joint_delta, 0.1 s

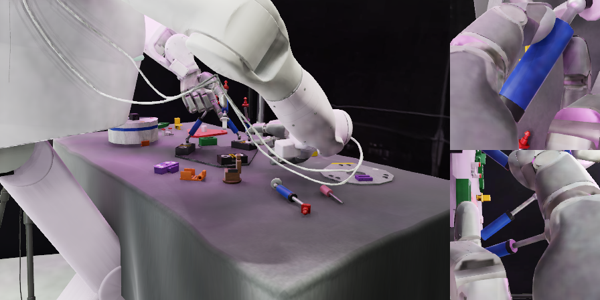R joints 55 -47 13 59 -54 44 25, 403 -164 81, -52 85 -12, -67 -32 67, 35, tips -52 -75 197, -49 -117 196, -27 -78 95, -8 -80 90, 11 -87 79. L joints 99 -31 -27 104 25 -33 -27, 388 -71 144, -10 -94 -32, 11 31 -94, 14, tips -46 84 190, -47 108 191, -30 81 94, -8 84 90, 10 90 79. Camera -225 -891 267, 58 78 -22, 80 -60 0

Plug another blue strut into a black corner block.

R500500500500500500500503t500500500i500501500 L530626424422374473493486t500499500i500500500
